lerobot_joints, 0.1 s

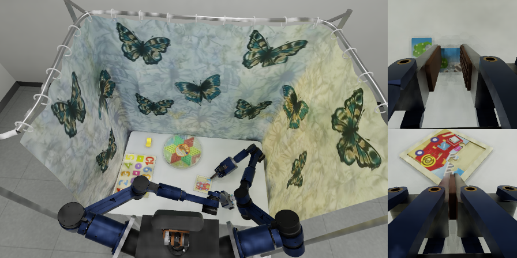R joints 152 -117 -55 -28 112 -142, 409 -164 22, -38 67 -64, 87 49 0, 0. L joints 0 128 -43 -74 49 -32, 245 -280 41, 15 -42 -89, -94 -33 0, 21. Camera -146 -44 1390, 57 2 -82, 6 -100 2
{"right_j1.pos": 151.6, "right_j2.pos": -117.0, "right_j3.pos": -54.6, "right_j4.pos": -28.0, "right_j5.pos": 111.6, "right_j6.pos": -142.0, "right_grip.pos": 0, "left_j1.pos": -0.2, "left_j2.pos": 128.1, "left_j3.pos": -43.1, "left_j4.pos": -73.9, "left_j5.pos": 49.4, "left_j6.pos": -32.4, "left_grip.pos": 28}

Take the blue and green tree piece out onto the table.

{"right_j1.pos": 151.7, "right_j2.pos": -117.2, "right_j3.pos": -54.8, "right_j4.pos": -28.7, "right_j5.pos": 111.5, "right_j6.pos": -141.8, "right_grip.pos": 0, "left_j1.pos": 0.2, "left_j2.pos": 128.6, "left_j3.pos": -43.0, "left_j4.pos": -72.9, "left_j5.pos": 48.7, "left_j6.pos": -31.9, "left_grip.pos": 24}
